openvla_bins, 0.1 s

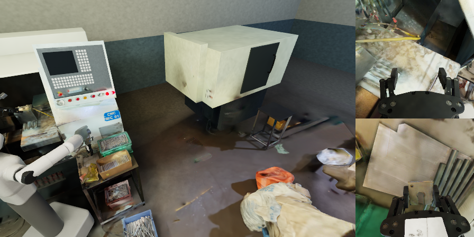R -864 343 1730, -11 84 53, -82 -38 43, 39. L -1362 -69 1503, 41 5 91, 86 30 -40, 70. Camera 1383, 0 -80 -60

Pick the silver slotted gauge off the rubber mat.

123 126 124 124 136 140 0 128 128 128 128 128 128 255
